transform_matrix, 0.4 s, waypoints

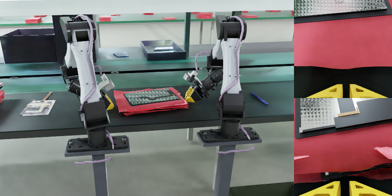R 318 -164 20, -1 79 -61, 100 2 0, 8. L 272 186 27, 8 -80 -59, -99 -10 1, 6. Camera -805 158 522, 91 -11 -40, -12 -99 0
right matrix: -0.015 1.000 -0.014 0.318 0.614 0.020 0.789 -0.164 0.789 0.003 -0.614 0.020; gripper: 0.008
left matrix: 0.066 -0.995 0.078 0.272 -0.586 -0.102 -0.804 0.186 0.808 0.007 -0.590 0.027; gripper: 0.006

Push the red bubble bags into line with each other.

right matrix: -0.008 1.000 -0.020 0.316 0.613 0.020 0.790 -0.163 0.790 -0.006 -0.613 0.020; gripper: 0.007
left matrix: 0.068 -0.995 0.076 0.273 -0.587 -0.101 -0.804 0.182 0.807 0.010 -0.590 0.027
